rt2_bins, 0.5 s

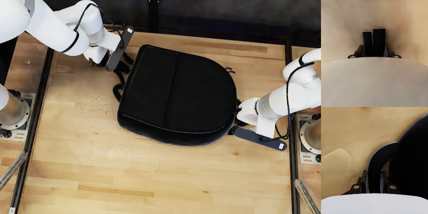R 33 -271 23, 4 24 -97, 16 96 25, 24. L 237 255 18, 0 0 -100, 95 -30 0, 40. Camera -317 9 1091, 33 1 -94, 7 -100 2

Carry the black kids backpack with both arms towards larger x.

0 128 128 128 129 128 128 143 128 128 128 128 128 128 89
